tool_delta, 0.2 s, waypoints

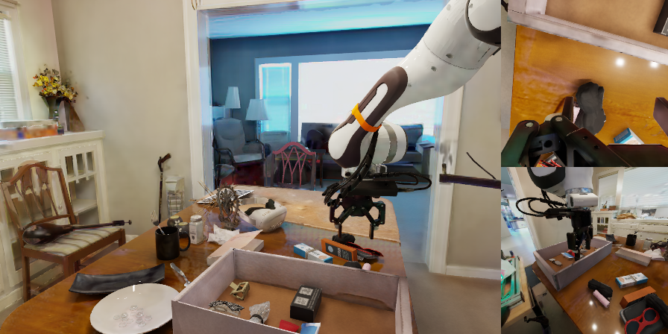R 288 369 876, 1 100 -1, -99 1 14, 79. Camera 539, 0 19 98, 100 1 0

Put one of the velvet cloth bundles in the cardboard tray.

R462491519500499494499
